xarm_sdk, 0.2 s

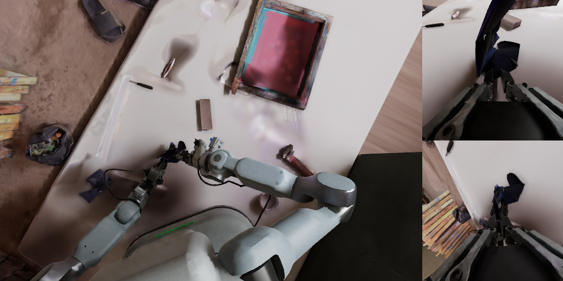R 300 -97 143, 31 54 -78, -69 -43 -58, 9. L 306 -32 15, 51 -66 -56, -79 -61 0, 15. Camera 236 -222 1321, 6 -3 -100, -37 -93 0
right.set_servo_cartesian([299.8, -97.3, 143.1, -143.4, 14.0, -47.8])
right.set_gripper_position(73)
left.set_servo_cartesian([305.7, -31.6, 15.0, -179.6, -55.8, -52.8])
left.set_gripper_position(123)

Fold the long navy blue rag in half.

right.set_servo_cartesian([283.9, -109.1, 130.2, -135.4, 12.7, -45.9])
right.set_gripper_position(0)
left.set_servo_cartesian([305.8, -31.8, 15.3, -179.7, -55.9, -52.8])
left.set_gripper_position(121)
